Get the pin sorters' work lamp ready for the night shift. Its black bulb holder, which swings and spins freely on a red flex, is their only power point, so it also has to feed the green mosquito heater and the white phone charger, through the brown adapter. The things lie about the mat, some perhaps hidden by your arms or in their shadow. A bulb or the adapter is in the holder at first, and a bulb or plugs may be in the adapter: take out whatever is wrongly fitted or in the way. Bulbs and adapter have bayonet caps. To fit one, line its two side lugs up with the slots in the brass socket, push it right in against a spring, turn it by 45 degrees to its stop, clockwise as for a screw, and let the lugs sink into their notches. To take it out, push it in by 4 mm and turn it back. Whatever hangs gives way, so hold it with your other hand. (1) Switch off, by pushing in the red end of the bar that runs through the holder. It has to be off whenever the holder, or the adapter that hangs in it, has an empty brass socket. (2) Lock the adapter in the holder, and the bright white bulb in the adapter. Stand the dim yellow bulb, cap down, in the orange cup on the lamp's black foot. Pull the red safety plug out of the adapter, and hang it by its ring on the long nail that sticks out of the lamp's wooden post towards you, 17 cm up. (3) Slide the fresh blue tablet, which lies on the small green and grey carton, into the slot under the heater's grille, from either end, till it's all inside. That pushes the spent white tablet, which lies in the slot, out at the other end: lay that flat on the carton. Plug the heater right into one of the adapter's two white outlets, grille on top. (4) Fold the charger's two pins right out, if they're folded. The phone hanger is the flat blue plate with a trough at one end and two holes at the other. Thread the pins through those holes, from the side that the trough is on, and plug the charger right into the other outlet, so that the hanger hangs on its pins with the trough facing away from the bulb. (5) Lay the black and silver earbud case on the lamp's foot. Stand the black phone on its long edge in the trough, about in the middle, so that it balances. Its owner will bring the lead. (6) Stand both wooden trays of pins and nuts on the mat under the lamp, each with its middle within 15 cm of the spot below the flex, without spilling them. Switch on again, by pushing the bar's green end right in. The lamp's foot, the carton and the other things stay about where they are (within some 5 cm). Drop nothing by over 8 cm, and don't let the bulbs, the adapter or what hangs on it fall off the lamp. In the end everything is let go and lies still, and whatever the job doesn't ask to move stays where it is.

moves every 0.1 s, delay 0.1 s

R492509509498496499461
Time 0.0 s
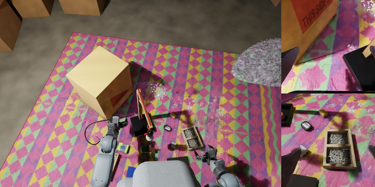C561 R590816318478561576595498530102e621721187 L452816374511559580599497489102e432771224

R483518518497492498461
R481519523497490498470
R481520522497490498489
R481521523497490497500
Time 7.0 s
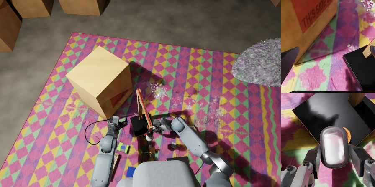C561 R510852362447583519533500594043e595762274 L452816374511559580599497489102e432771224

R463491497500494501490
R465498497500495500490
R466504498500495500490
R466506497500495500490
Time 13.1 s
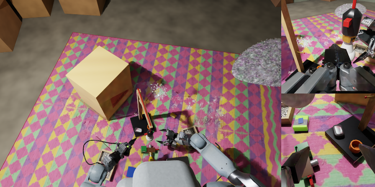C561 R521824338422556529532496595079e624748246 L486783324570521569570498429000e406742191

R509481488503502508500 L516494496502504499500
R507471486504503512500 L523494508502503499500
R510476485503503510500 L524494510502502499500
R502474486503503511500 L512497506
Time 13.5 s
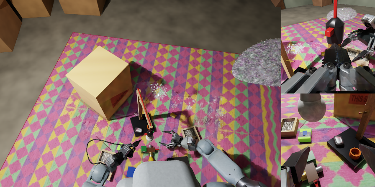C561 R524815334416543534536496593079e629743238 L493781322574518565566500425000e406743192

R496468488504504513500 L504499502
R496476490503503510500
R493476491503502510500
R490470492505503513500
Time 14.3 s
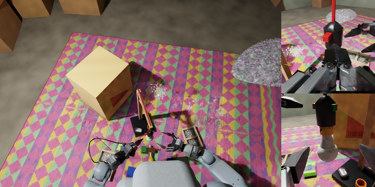C561 R519793328411510545545498589079e629741228 L495780323574517565566500425000e407745193

R482486502501502506500
R479493507500501503500
R477494509e483519501
R486496506e488513500
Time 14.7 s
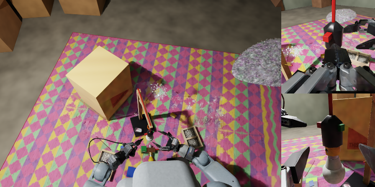C561 R511787329412502547547501588079e625746227 L495780323574517565566500425000e407745193

R490497506
R491499506
R490499506
R492501505
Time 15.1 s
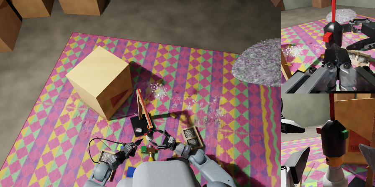C561 R506786331412502547547501588079e621750227 L495780323574517565566500425000e407745193

R493501504
R494502503
R494501503
R495501503
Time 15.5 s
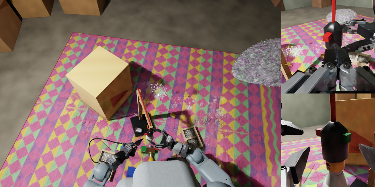C561 R503786333412502547547501588079e619752228 L495780323574517565566500425000e407745193

R498501502
hold
R500502500501500500460
R500501500501500500460
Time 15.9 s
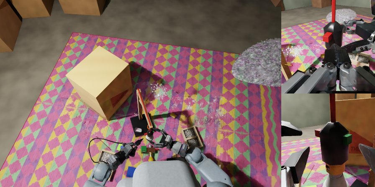C561 R503786333412501547547500588074e618753229 L495780323574517565566500425000e407745193

R500501500500500500460
R500501500500500500460
R500501500500500500461
R500501500500500500462
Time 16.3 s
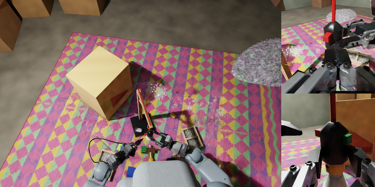C561 R502786333412501547547500588038e618753229 L495780323574517565566500425000e407745193

R500501500500500500462
R500501500500500500462
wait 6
R500500499500492500490
R500499499500484500490
R501499500501481499490
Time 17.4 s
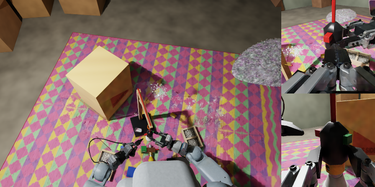C561 R502786333408500540540501592038e618754232 L495780323574517565566500425000e407745193

R500499500501481500490
R500499500500481500490
R500499500500481500490
R500499501501489500490
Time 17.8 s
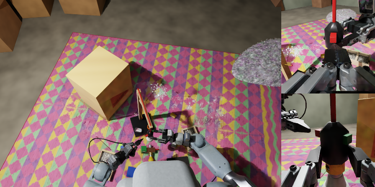C561 R502786331401501514514501599038e618754246 L495780323574517565566500425000e407745193

R500499503501497500490
R499499501
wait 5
L505501503
L511502507499500499500
